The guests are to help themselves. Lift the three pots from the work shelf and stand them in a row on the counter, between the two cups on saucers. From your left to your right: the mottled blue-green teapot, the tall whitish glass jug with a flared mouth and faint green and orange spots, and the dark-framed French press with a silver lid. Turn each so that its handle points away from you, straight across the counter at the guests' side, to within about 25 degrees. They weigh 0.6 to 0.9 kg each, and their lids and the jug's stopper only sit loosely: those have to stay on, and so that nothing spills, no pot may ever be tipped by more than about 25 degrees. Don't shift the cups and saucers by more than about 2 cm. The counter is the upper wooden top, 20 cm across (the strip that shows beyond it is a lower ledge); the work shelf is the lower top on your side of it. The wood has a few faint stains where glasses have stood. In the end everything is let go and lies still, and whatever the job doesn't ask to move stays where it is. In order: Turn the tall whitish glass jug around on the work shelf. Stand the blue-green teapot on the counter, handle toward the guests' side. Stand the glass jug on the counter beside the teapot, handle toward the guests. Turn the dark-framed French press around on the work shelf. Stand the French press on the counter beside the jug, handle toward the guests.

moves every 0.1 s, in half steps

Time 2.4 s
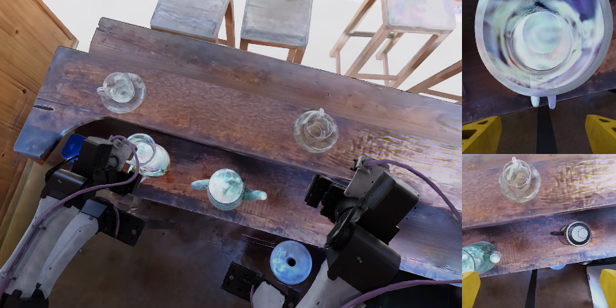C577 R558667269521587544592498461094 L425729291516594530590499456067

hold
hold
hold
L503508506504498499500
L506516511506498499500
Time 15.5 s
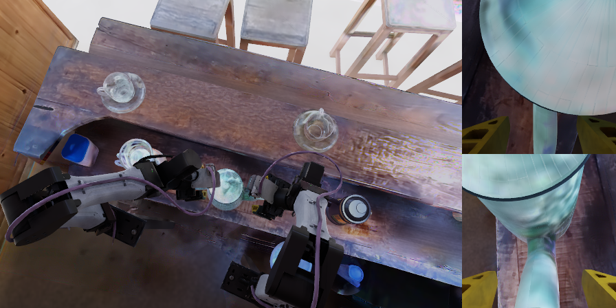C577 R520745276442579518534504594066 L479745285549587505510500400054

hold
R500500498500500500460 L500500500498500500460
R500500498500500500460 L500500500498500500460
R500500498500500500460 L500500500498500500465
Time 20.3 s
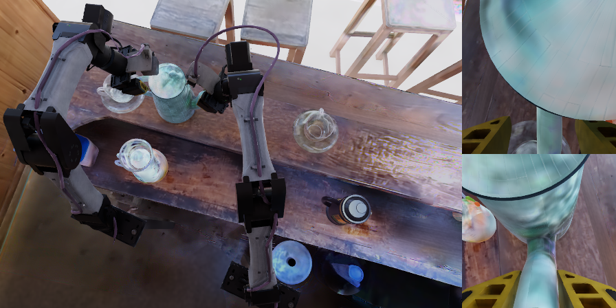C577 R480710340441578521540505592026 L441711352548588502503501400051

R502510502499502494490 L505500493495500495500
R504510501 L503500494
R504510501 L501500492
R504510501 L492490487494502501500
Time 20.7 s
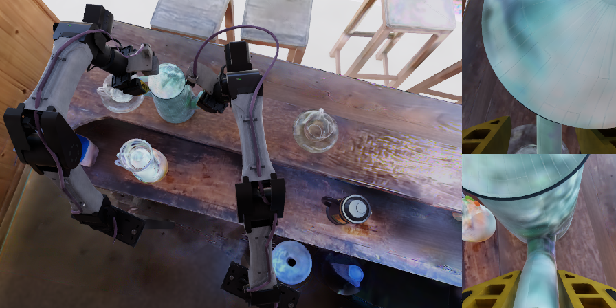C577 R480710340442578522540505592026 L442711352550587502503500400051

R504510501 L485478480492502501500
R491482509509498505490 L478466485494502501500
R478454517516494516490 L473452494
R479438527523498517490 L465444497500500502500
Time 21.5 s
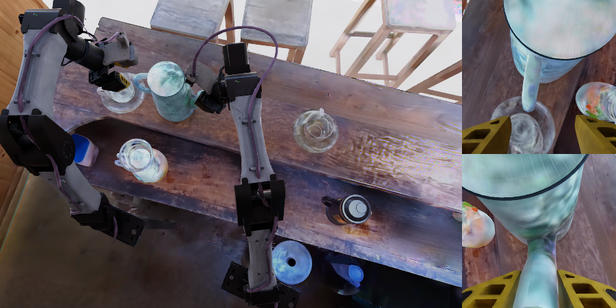C577 R479710340443578526546505588026 L429700351550587502516494401051

R479406527535548517490 L354434496504430514500
R476404519535554517490 L343442485504420518500
R474402518535558517490 L343448477506416517500
R472400518535560517490 L364462476504426518500
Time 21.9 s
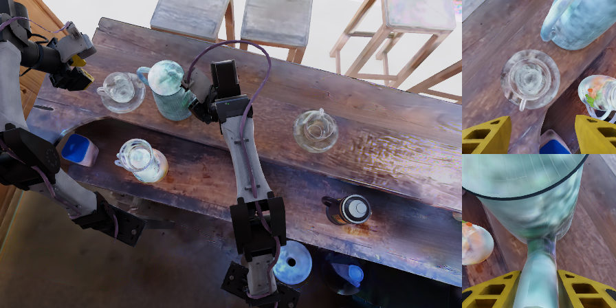C577 R477710336450578537564505576026 L407694349543589518550494413051

R472400520535562517490 L380474480504434516500
R475400522535564517490 L411480484506452515500
R479398523535566519490 L433482485506466513500
R481398525535566519490 L458480492508480513500
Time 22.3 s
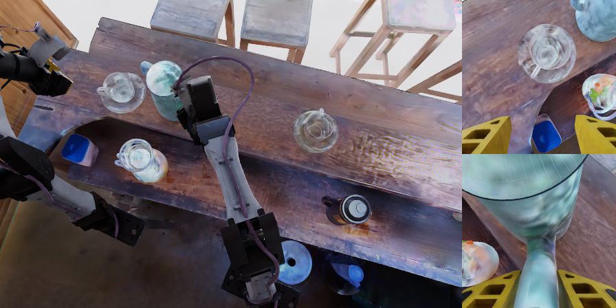C577 R471710331464579550584504554026 L392693346534590527573493432051

R481400525535566519490 L473478498508488513500
R481402525535568519490 L484480498508494513500
R483406525533568520490 L486478498508496513500
R483408525533570520490 L485478496508498511500
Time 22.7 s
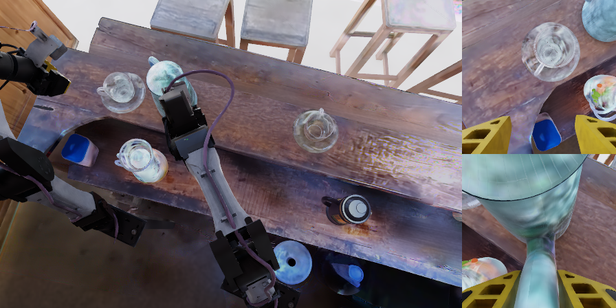C577 R467710328478579557595504532026 L391693346532590528575494434051

R485412522533570518490 L487478496508498511500
R487416524530570516490 L488480498507498509500
R487420526528570514490 L490486499505498507500
R490426530528572510490 L492496501
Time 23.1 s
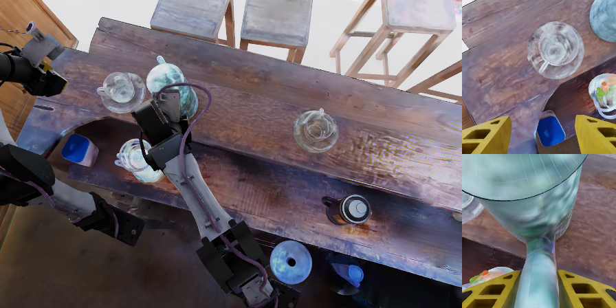C577 R460710323495580560600504503026 L390690345528591531576499435051

R496430527527574508490 L496500503
R501436524525574505490
R509440523524574501490
R508438529524568499490
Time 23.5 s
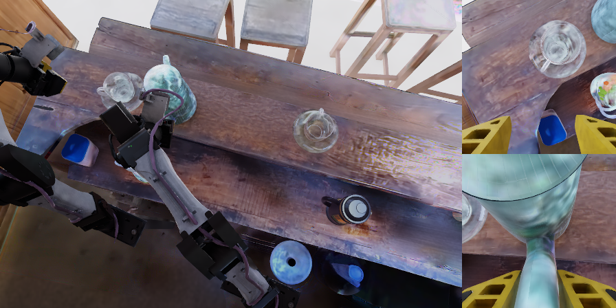C577 R453710323511580559597503477026 L390690345527591532576500435051

R505438534526560498490
R503438536526546500490
R501438538527534502490
R509460523516522502490
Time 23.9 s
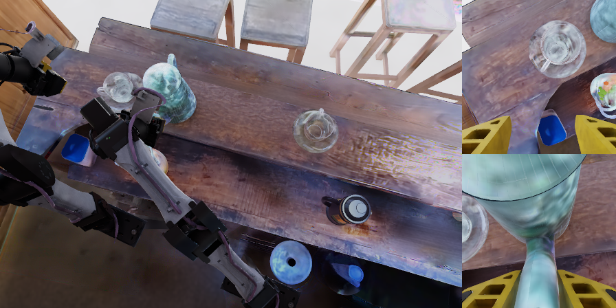C577 R448710325521580557592503461026 L390690345527591532576500435051

R514482512508514499490
R519496504504508497490
R516508502499506496490
R519508504499506496490
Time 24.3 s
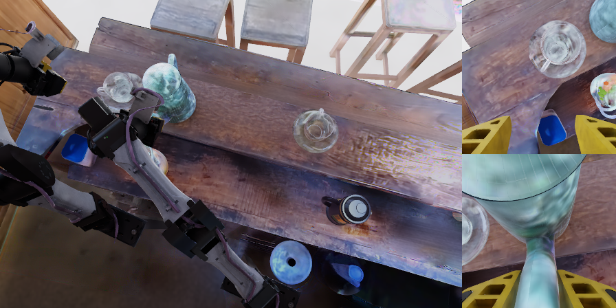C577 R448710325522579557591504460026 L390690345527591532576500435051

R519506504499506496490
R519506504499506496540
R519506504499506496540
R517506504499506496533
R512498511504506499500
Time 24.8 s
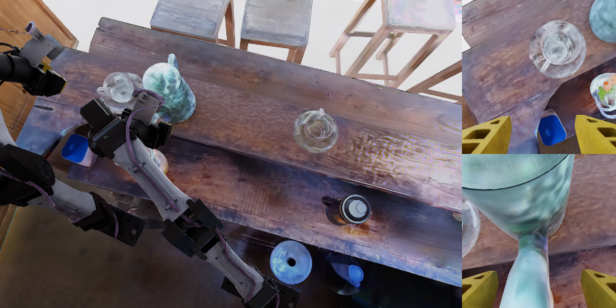C577 R449712323525581554591500459065 L390690345527591532576500435051

R510492511504504501500
R508490511506504501500
R503490508
R499492506
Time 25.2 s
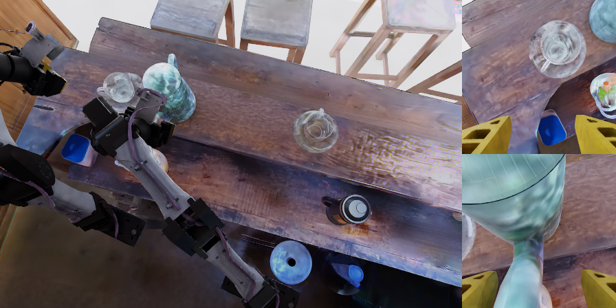C577 R451712324526580554590500457065 L390690345527591532576500435051

R494492503
R494494503
R496494501
R496494501
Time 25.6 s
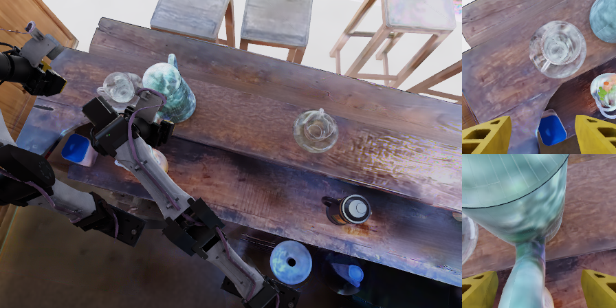C577 R450712325526579555590501457065 L389690345527591532576500435051

R498496498
R498494498
R498494498
R500494500
R500494500
R500494500
R498494500
R500494500
R500494500
R500494500
R500494500
R500494500
R500494500
R498494498
R498494500
R500494500
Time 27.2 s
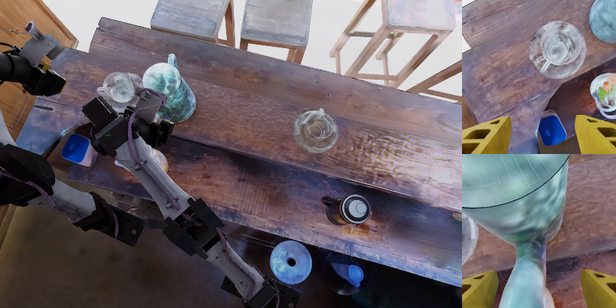C577 R450712325526579555590501457065 L390690345527591532576500435051

R500496500
hold
hold
R502490488496500499500
R503482477495500497500
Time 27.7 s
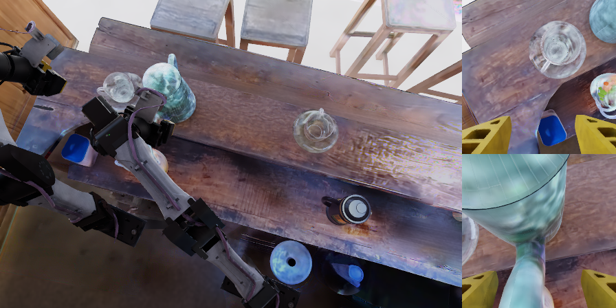C577 R451711325526579555590501456065 L390690345527591532576500435051

R498474472
R496472468
R480466472498498502500
R471462480501496506500
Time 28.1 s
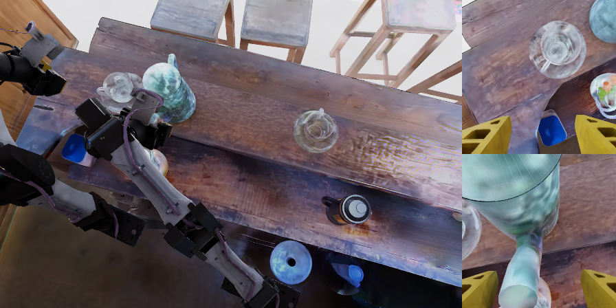C577 R449705322525579555590502457065 L390690345527591532576500435051

R471466482501492508500
R477492477495486507500
R484518474488482504500
R485510476489478508500
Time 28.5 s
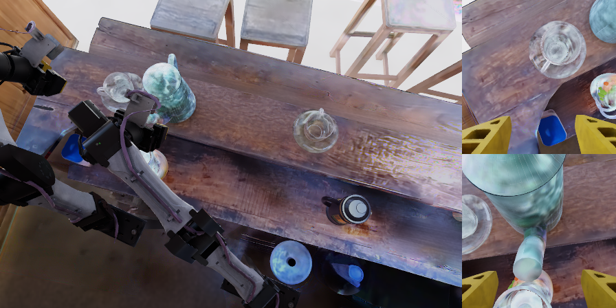C577 R448702318521581555592503461065 L390690345527591532576500435051

R480498485496476513500
R478498489498476514500
R479504491498474514500
R479510495500474514500
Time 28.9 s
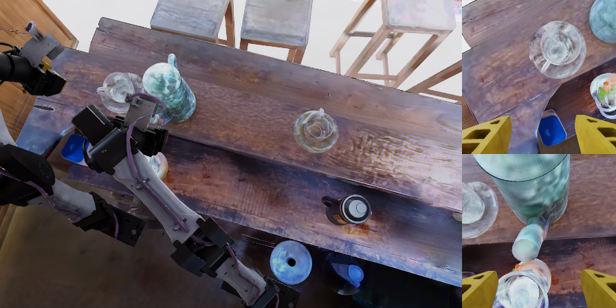C577 R447700315512582556595506470065 L390690345527591532576500435051

R479514495500474516500
R479514497502474516500
R474508504507470521500
R469504508509464523500
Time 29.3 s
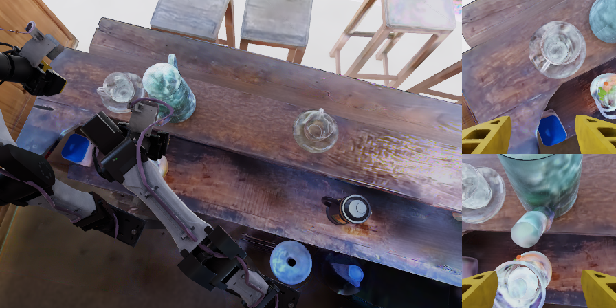C577 R447702312502583556598511481065 L390690345527591532576500435051

R463502507516452530500
R456498506523442537500
R467506492530432540507
R470504490536426543507
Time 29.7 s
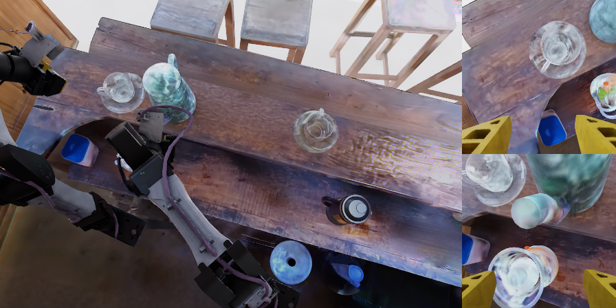C577 R448707308478579558597523505070 L390690345527591532576500435051

R476508485544422544509
R474506485552418543506
R475510481560418542509
R477508479564418540506
